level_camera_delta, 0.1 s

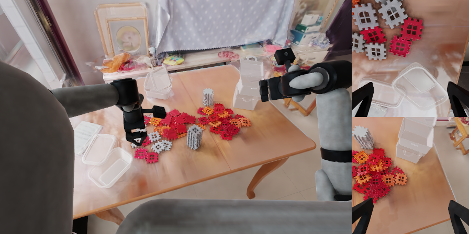R 340 362 477, 14 68 72, 98 -21 1, 89. L -141 505 399, 0 100 -1, 26 -1 -97, 89. Base. Camera 680, 0 72 69, 100 0 0

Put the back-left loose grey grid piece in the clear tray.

R500500500 L500500500500500500501 B510498493
